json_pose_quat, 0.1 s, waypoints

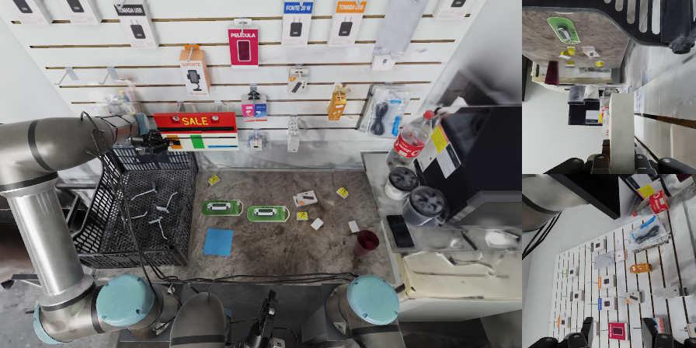R 42 -68 181, 74 -32 60, 64 3 -77, 52. L 599 301 309, 0 -99 -15, 100 1 -3, 17. Camera -128 -32 1162, 55 0 -83, 0 -100 0
{"right": {"position": [0.042, -0.068, 0.181], "rotation": [0.591, -0.191, 0.406, -0.671], "gripper": 0.052}, "left": {"position": [0.599, 0.301, 0.309], "rotation": [0.455, 0.526, 0.545, -0.469], "gripper": 0.017}}

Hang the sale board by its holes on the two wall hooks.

{"right": {"position": [0.041, -0.067, 0.181], "rotation": [0.587, -0.193, 0.407, -0.673]}, "left": {"position": [0.599, 0.299, 0.309], "rotation": [0.455, 0.526, 0.544, -0.469], "gripper": 0.044}}
